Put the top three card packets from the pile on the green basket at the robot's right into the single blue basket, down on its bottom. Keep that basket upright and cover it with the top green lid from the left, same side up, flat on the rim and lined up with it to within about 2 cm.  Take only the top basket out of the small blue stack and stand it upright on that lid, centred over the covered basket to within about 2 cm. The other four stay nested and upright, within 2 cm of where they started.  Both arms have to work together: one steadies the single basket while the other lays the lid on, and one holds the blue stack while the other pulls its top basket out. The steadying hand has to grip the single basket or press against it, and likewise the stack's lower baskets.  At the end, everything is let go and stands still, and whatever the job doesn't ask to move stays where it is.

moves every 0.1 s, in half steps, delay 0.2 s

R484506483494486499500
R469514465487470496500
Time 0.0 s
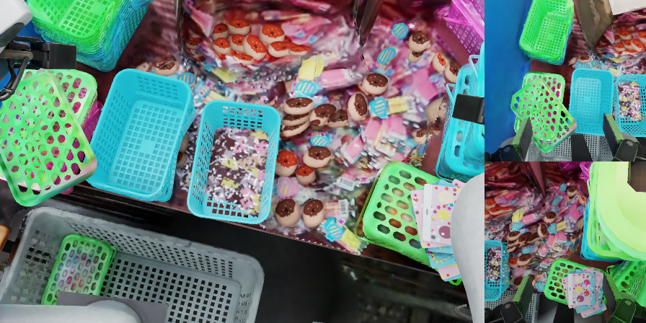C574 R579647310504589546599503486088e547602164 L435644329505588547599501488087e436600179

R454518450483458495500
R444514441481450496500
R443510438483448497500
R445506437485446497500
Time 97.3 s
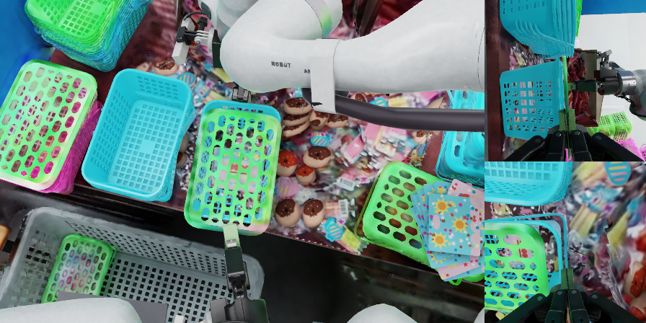C574 R501717345498598482514518597000e581603281 L495713286483502599499400502004e464608177

R502508489 L507510513506496501496
R504508487 L509510513
R504508487 L508510511
R504508487 L510510508
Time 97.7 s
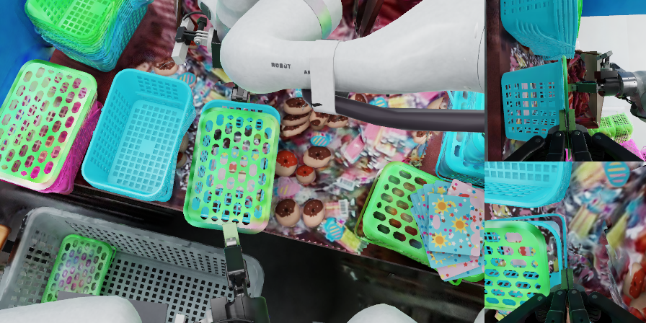C574 R501717345498598482514518597000e581603281 L495713286482502598499400502004e465608177

R504508487 L510508508
R504508487 L509508506
R504508487 L509508506
R504508487 L509508506
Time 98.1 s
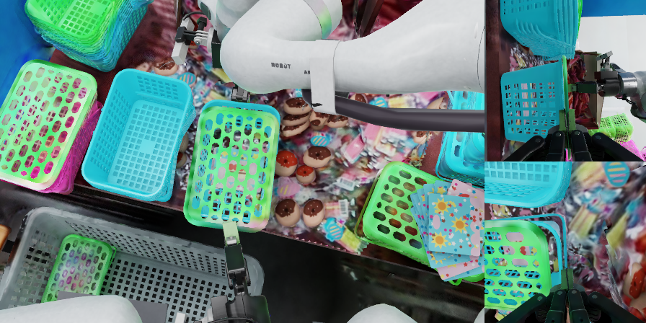C574 R501717345498598482514518597000e581603281 L495714287482502598499400501004e466609177

R504508487 L507508507
R504508487 L507508507
R504508487 L507508507
R504508487 L505506505
R504508487 L505506505
R504508487 L505506503
R504508487 L503506504
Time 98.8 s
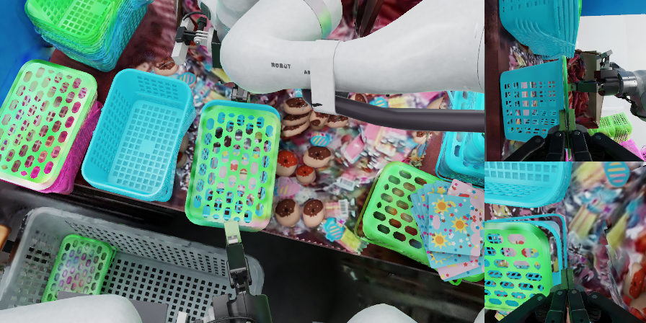C574 R501717345498598482514518597000e581603281 L495714287482501598499400501004e467610176

R504508487 L503506504
R504508487 L503506504
R504508487 L503506504
R504508487 L503506504
R504508487 L503506504
R504508487 L500504502
R504508487
R506508487
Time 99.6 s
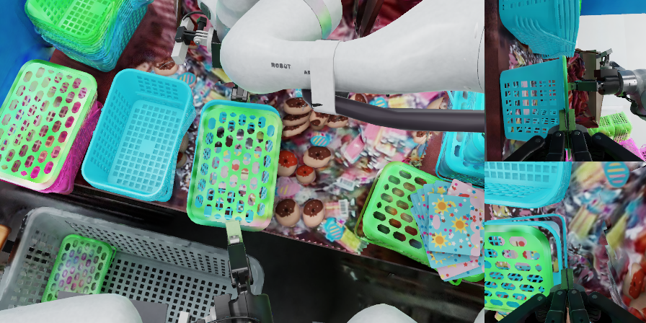C574 R501717345497598482514518597000e581603281 L496714287482500598499400500004e467612175

R506508487 L496500501
R506508487 L496500501
R506508487 L496500501
R506508487 L496500501
R506508487 L496500501
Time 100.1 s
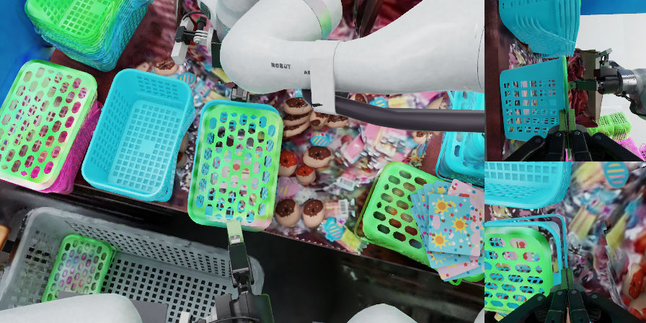C574 R501717345497598483514518597000e581603281 L496715288482499598499400499004e468613175

R506508487
R506508487
R506508487
R506508487
